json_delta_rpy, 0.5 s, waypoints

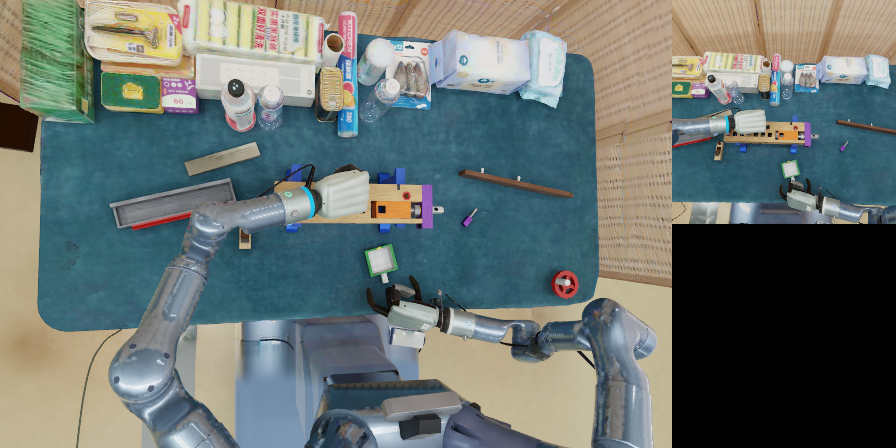R 241 -68 44, 48 12 -87, -25 97 0, 98, tips -26 71 139, -34 154 141, -40 78 98, -55 78 85, -68 79 71. L 451 79 158, 22 -9 -97, -1 -100 9, 0, tips -9 101 103, 11 107 141, 17 79 86, 33 80 75, 51 81 70. Camera 352 246 948, 4 -20 -98, -1 -98 20

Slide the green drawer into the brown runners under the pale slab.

{"right": {"position": {"x": 6.4, "y": 0.7, "z": -18.0}, "rotation": {"roll": -0.1, "pitch": -0.1, "yaw": -0.1}, "grip": 0.34, "thumb": {"thumb_x": 6.6, "thumb_y": 22.9, "thumb_z": -19.1}, "index": {"index_x": -1.5, "index_y": -30.4, "index_z": 0.3}}, "left": {"position": {"x": -1.3, "y": 1.1, "z": -4.3}, "rotation": {"roll": 0.8, "pitch": -0.2, "yaw": -0.4}, "thumb": {"thumb_x": 0.2, "thumb_y": -0.1, "thumb_z": 1.2}, "index": {"index_x": -0.1, "index_y": -1.2, "index_z": -0.7}, "little": {"little_x": 0.0, "little_y": 0.0, "little_z": -0.1}}}
